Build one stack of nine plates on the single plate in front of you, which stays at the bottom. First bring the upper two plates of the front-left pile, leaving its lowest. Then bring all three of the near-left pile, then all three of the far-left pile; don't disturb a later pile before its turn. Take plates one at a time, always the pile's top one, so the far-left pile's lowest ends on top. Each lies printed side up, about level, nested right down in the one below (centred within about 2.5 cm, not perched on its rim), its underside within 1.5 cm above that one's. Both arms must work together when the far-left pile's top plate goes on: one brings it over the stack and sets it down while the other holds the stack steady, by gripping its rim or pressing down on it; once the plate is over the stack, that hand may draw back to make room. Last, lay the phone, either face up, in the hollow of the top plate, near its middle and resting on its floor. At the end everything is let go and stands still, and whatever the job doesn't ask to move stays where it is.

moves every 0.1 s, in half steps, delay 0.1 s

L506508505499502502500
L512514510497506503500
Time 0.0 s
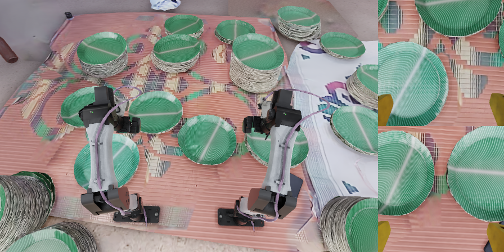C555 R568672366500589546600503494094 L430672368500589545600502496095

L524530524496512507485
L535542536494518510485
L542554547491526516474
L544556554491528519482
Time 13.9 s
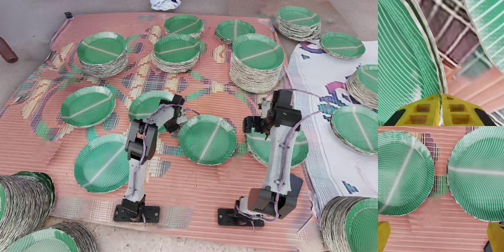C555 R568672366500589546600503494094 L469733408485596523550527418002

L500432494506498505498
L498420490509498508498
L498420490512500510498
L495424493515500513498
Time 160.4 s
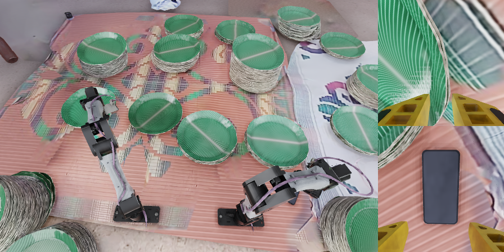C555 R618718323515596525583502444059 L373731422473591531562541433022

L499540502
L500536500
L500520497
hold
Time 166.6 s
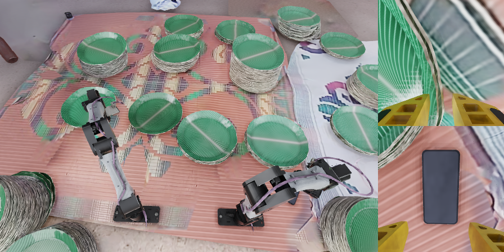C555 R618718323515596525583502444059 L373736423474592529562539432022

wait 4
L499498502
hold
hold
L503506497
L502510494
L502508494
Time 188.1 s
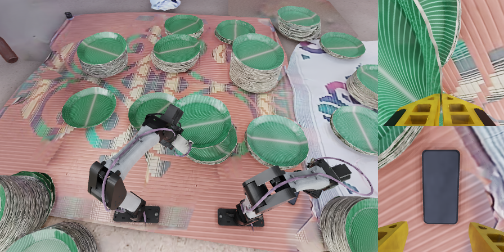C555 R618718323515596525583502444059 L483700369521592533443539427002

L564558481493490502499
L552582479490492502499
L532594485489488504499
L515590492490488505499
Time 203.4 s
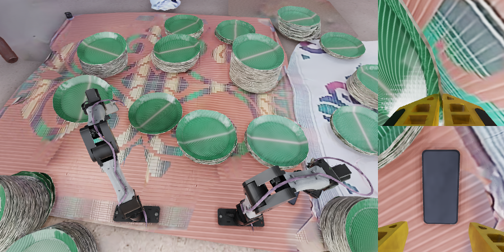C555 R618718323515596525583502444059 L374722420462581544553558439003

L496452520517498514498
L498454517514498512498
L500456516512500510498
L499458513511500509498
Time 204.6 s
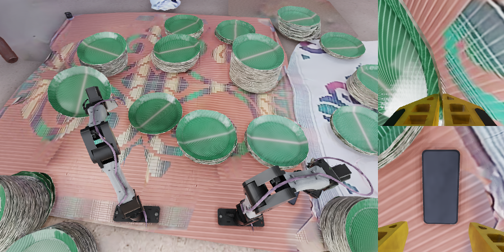C555 R618718323515596525583502444059 L373715423456575550549566444003

L500506500
L500506500
L500506500
L500506500
L500506500
L508502494497502497498
L516498490495504496498
L531490479489508491498
L547478470485512487498
L564460460479520482498
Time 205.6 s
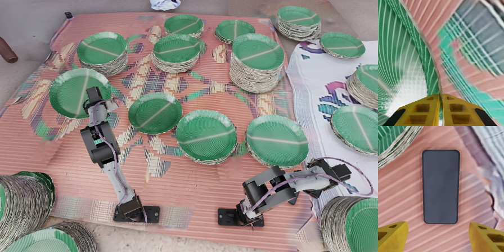C555 R618718323515596525583502444059 L375718420459579545551561439003

L575438454477524480498
L561438466482522484498
L566442457479524484498
L573454447473528482498
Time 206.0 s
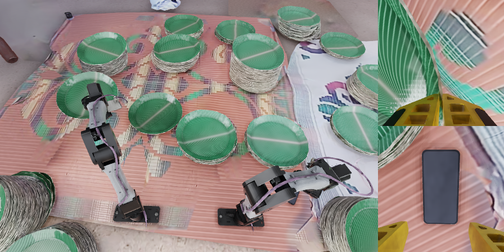C555 R618718323515596525583502444059 L383710416468585541549552430003

L567464447473526482498
L573460444481528486498
L578458441489532491498
L583456435492536493498
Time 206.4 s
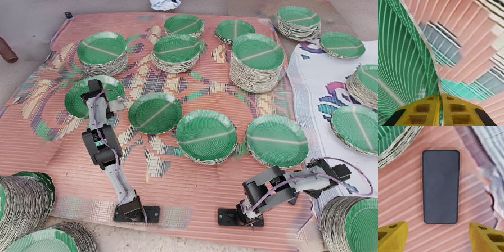C555 R618718323515596525583502444059 L392706409478591535544541420003

L590466433494540495498
L588476438497542495498
L586490440497540495498
L587494443497542495498
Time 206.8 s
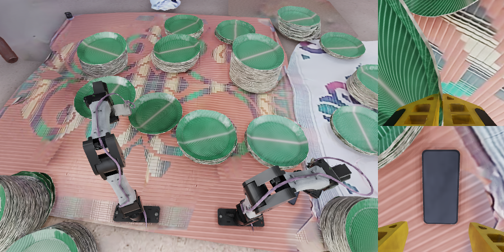C555 R618718323515596525583502444059 L403701401484592536531540414003

L587494446498546496498
L576494455501542496498
L578494456501544496498
L581494456503546497498
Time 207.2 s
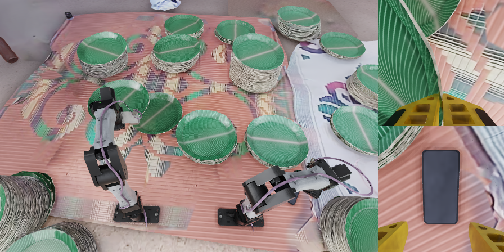C555 R618718322515596525583502444059 L415701393491592537515538409003

L571496464503542497498
L577496463501544496498
L581496464501546496498
L570500468500540494498
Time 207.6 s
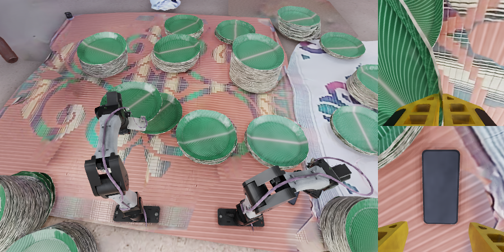C555 R618718322515596525583502444059 L426700387499592539494539408003

L578500465500542494498
L582500463500544494498
L575502465498538496498
L581502464497540495498
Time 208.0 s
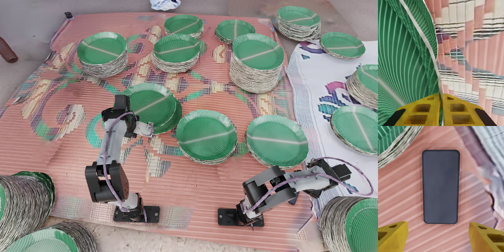C555 R618718322515596525583502444059 L438700383507591540476540412003

L583502466497540495498
L578504465494538495498
L585504463494538495498
L587504464494538495498
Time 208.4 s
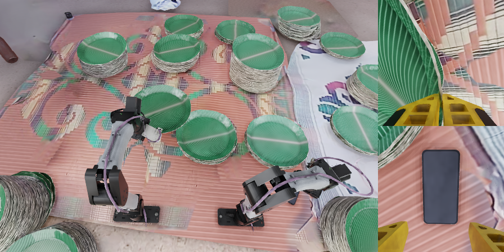C555 R618718322515596525583502444059 L449700380514591538461541417003

L594504462495538496498
L594504462494536495498
L592504464494532495498
L591502465495530496498
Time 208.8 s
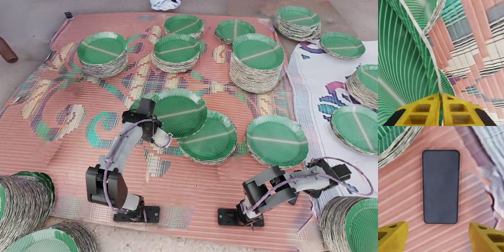C555 R618718322515596525583502444059 L464700377521591535446541426003

L568502474495522496498
L565504477495514496498
L569506478495506496498
L583506477495504496498
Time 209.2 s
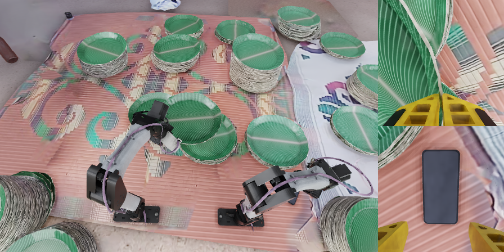C555 R618718322515596525583502444059 L474700373525591532438541433003

L565506483
L556518490
L556528490498494499498
L567540487498494499498
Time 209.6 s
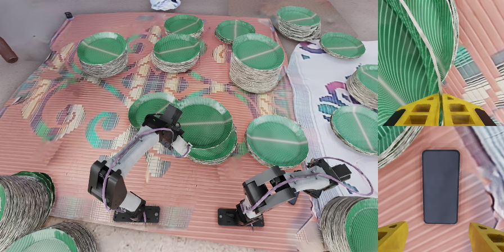C555 R618718322515596525583502444059 L486701369527591530436541435003

L556564485
L535574493497492500498
L521570500498492499498
L515558505501494498498
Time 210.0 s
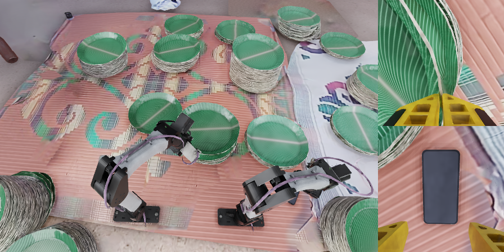C555 R618718322515596525583502444059 L494710366527592529436540434003

L513546506
L510540506
L507534504
L506532502
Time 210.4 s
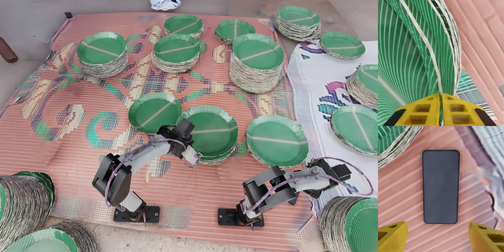C555 R618718322515596525583502444059 L495717366527591531437541434003

L504530501
L503530500
L503532497
L501532496
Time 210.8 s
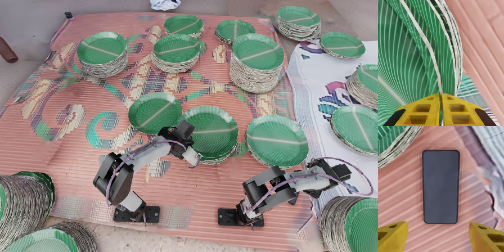C555 R618718322515596525583502444059 L495719367528591532438542434003

L501528496
L501520496
L503516497
L501514496
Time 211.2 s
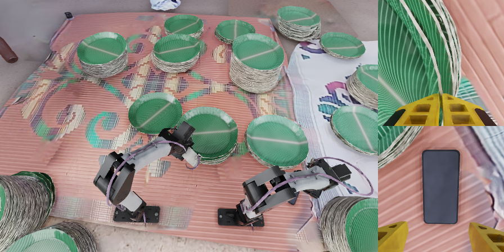C555 R618718322515596525583502444059 L495721367528591532438542434003

L500514494
L500516494
L500514494
L498510496
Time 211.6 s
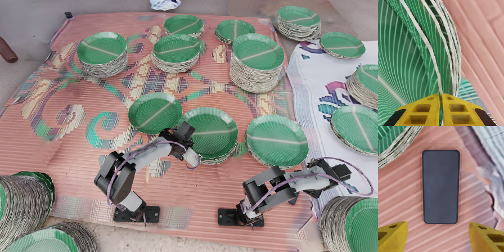C555 R618718322515596525583502444059 L495722367527591531438541434003

L500504497
hold
hold
R502512501500500500511 L500500500498500499526
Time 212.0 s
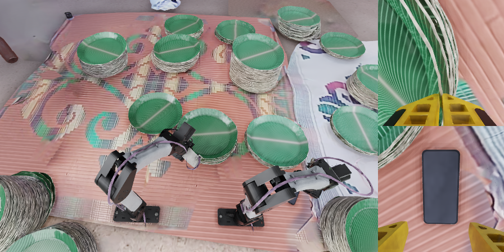C555 R618718322515596525583502444059 L495723367527591531438541433003

R503526503500500500511 L500498500498500499526
R502552504500500500527 L500498500498500499517
R505574507500502500522
R512582513501502498512 L497484495
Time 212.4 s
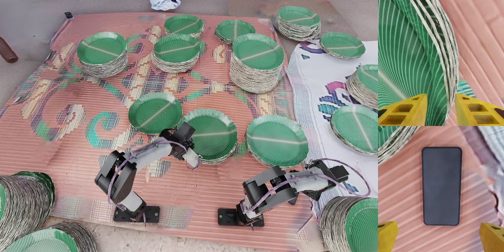C555 R617723322514596525582503443085 L495723367527591531438541433027

R521580518 L494468489
R527558521502500491500 L491438486500490500500
R527542521502500491500 L489408488501482498500
R524522515502500491500 L492412493504484498500
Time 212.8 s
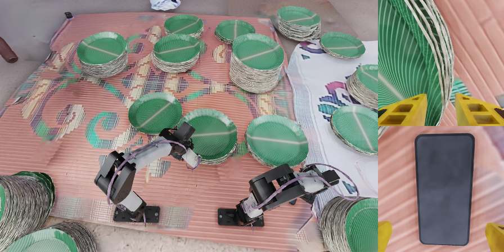C555 R617735324513596525582504443091 L495718365526592530439540431027

R516514512501500493500 L463426500503478500500
R508510507 L432446502499472504500
R503510503 L414446505499468504500
R500510503 L403440514503464503500
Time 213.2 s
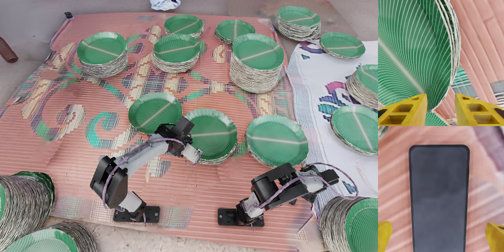C555 R619736325516595526583502444091 L490710366523592532448540424027

R500510503 L403444514503464503500
R499508502 L402452513503464503500
R500506500 L428466507502476504500
L428466507503476503500
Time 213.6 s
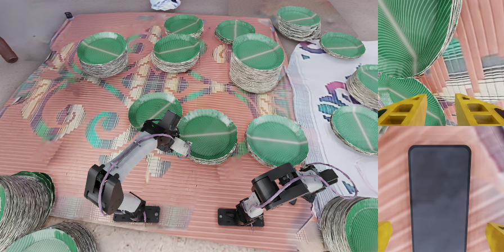C555 R619737325516595525582501443091 L476705369517592536462540416027

L424464508503474503500
L406458514504466501500
L430462508506476502500
L431466506506478502500
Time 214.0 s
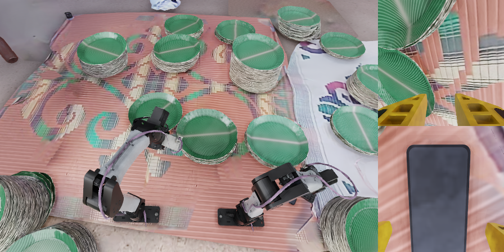C555 R619737325516595525582501443091 L466703371512592537473539412027

L425470507503478503500
L409468514503472503500
L428468509506480502500
L442476506506488502500
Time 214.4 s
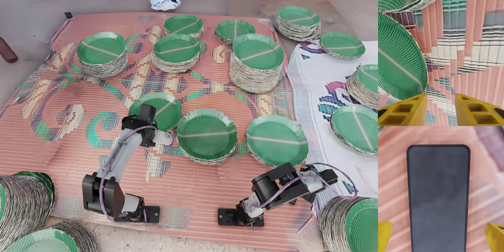C555 R619737325516595525582501443091 L452701374505592539489539409027

L449486501503492503500
L448490502504492501500
L453492502504494501500
L467492501504498501500
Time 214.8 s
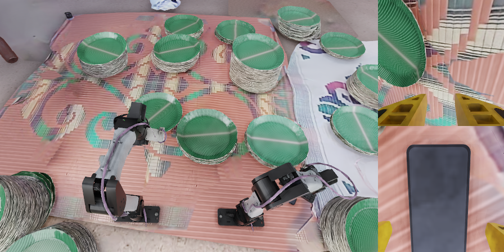C555 R619737325516595525582501443091 L444701375501592539495539408027

L479498500
L484504500
L487508499
L487506499
